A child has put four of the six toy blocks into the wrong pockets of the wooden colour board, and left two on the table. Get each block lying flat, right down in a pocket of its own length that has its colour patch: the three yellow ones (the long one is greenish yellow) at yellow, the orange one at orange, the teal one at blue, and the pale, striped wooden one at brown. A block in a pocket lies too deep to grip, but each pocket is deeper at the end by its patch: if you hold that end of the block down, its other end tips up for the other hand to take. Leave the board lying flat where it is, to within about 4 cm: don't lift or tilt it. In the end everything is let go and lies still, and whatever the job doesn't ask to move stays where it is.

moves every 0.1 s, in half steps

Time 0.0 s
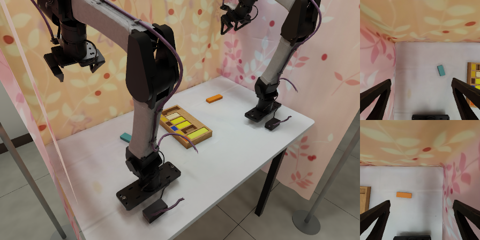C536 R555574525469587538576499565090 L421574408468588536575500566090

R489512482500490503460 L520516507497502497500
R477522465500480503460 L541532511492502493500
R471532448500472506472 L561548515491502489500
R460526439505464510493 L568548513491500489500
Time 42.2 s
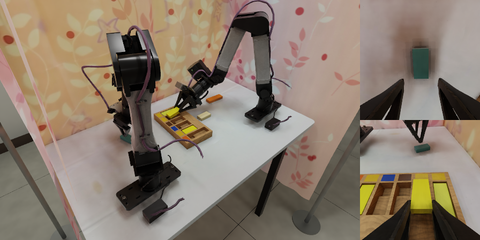C536 R496638458429546447441502581028 L450640422484598510555500583050

R496492502
R496492502
R496494502
R496494502
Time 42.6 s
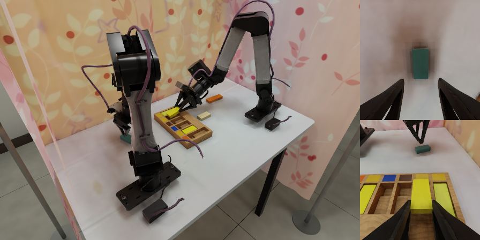C536 R496638458429546446441503580028 L450640422484598511555500583050

R494496500
R494496500
R494496500
R496498502
hold
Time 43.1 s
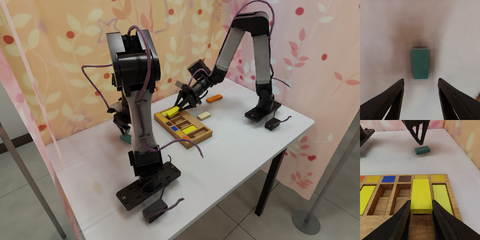C536 R496637458429545446440502580029 L450639422484598511555500583050

hold
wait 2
R500510500 L500516500
R498518499 L500530500
R500520500 L501532498
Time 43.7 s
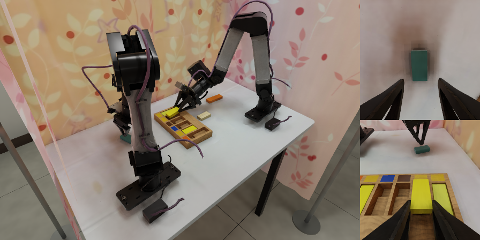C536 R495638458429545446440502580029 L450641423483598511555500583050

R498520499 L504536493497498500500
R497516497500498503490 L503534490
R497516497 L502534491
R497514497497498503490 L503532490
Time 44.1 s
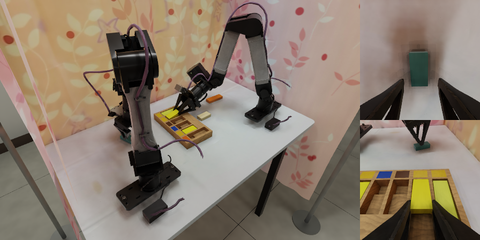C536 R495642458429545446440502580029 L449645423483598511555500583050

R497506497 L503530490
L503528490
L503530490
L503524490
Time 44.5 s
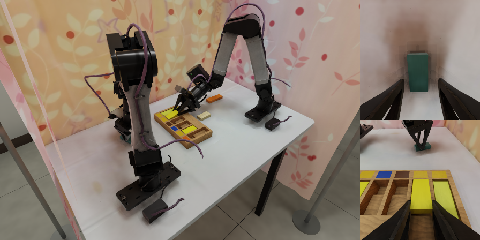C536 R495642458429544445440502580029 L449647423483598511555500583050

L505518488
L505514488
L505512485
L505512485
